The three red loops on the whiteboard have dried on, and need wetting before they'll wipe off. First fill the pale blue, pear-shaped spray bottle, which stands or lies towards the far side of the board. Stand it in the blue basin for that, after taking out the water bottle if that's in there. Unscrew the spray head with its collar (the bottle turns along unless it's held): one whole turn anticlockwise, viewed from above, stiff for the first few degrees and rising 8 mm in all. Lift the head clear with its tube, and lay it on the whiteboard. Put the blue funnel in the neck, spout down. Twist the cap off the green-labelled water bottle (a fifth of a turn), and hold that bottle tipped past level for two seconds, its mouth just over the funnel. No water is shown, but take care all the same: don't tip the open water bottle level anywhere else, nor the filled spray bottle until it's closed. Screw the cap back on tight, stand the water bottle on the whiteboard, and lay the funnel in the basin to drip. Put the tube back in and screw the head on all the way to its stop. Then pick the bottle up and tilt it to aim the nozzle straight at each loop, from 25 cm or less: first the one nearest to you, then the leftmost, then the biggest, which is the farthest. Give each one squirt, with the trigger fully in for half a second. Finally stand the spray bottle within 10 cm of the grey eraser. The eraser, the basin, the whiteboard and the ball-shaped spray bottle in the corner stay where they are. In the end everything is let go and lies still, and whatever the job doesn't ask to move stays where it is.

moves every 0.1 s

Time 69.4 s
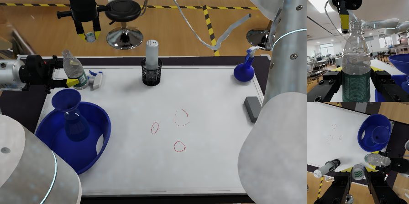C550 R453623414502600502404502472030e573558380 L440652410600498503503514401059e362611291

R450511492 L499513508482500501490
R450511492 L499509505490500501490
R465508495 L499505503495500501490
R477506496 L499503501
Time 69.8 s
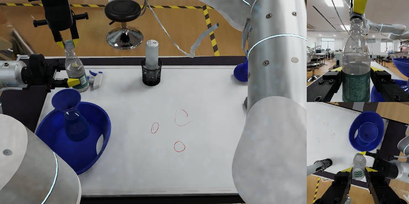C550 R438627411502600502404502471030e559566384 L440655411600499503503500400059e362609294

R490502500 L499501501
R496500501 L499501501
L499501501
hold
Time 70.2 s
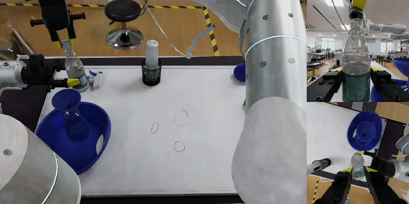C550 R436627411501600501404501471030e557567384 L440655411600499503503500400059e362609294

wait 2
R500503500
R500505499
R500510499
R501514499500501500490
R501515499499505500490
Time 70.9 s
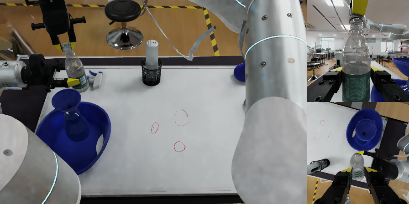C550 R436631411501600501404501473030e557567384 L440655411600500503503500400059e362608294

R502514499499509499490
R501510500500515500490
R500508500500520500490
R501507499500523500490
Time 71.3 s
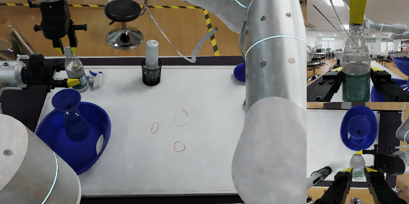C550 R436634411501600501400501499030e558567384 L440655411600500503503500400059e362608294

R500505500500524500490
R501504500500525499490
R501503500500526499490
R500501500500531500490
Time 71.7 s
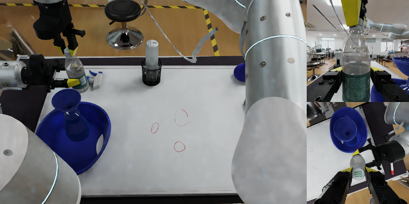C550 R436635411501600500408501539030e558567384 L440655411600500503503500400059e362608294

R500501501500536500490
R500500501500542500490e500504501
R500500501500547500490
R500500501499548500490
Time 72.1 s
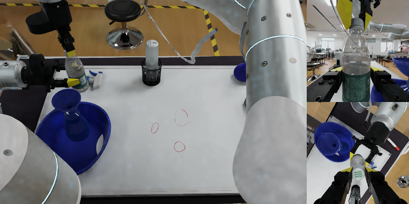C550 R435635412501600500452501588030e558568384 L440655411600500503503500400059e362608294

R501500502500549500490
R501500502500544500490
R501500501500538500490
R501500501500526500490
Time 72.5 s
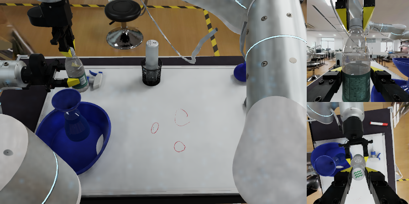C550 R435635412500600499512501599030e558568384 L440655411600499503503500400059e362608294

R501500501500515500490
R501498500500507500490
R501497500
R501495500
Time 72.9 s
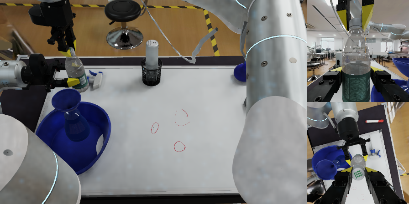C550 R436635412500600499521501598029e558568384 L440655411600499503503500400059e362608294

R501494501
R500494501
R500495501
R500496500
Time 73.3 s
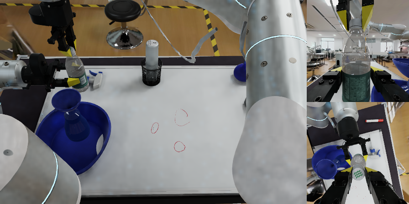C550 R436634412501600499522501598029e558568384 L441654411600499503503500400059e362608294

R499496500 L499502500
R499496500 L499502500
R500496500
R499496500
R499496501
R500496501
R499496500
R499496500
R499496500
R499496500
R499496500 L499501500500500500522
R500496500 L499501500500500500522
R500496500 L499501500500500500519
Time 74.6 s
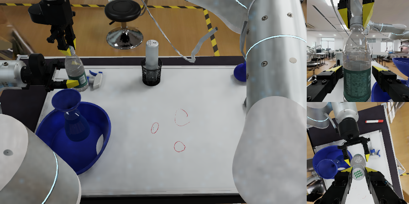C550 R436633412500600499522501598029e558567384 L440655412600500503503500400078e362608294

hold
hold
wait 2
R504502500 L497500500
R508501501 L493500500
